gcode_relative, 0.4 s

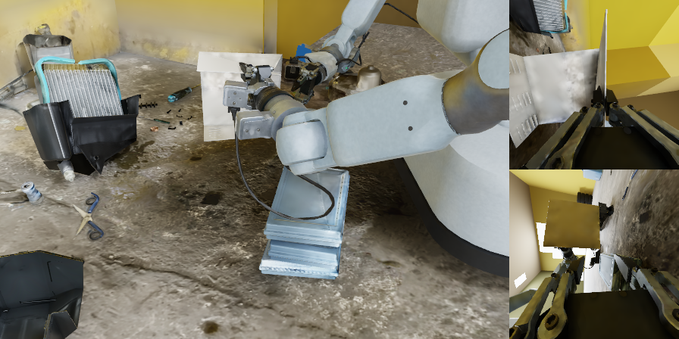R 304 -177 220, 51 85 -14, 10 -22 -97, 58. L 427 -16 362, 34 -94 11, -9 8 99, 4. Camera 424 926 691, -2 -85 -52, -100 3 0

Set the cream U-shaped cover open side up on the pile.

T1 G91 G1 X5.7 Y-18.5 Z4.9 A-11.6 B-6.3 C8.0 S68.2
T2 G91 G1 X-26.2 Y8.4 Z-6.5 A15.7 B-0.6 C-2.8 S0.0
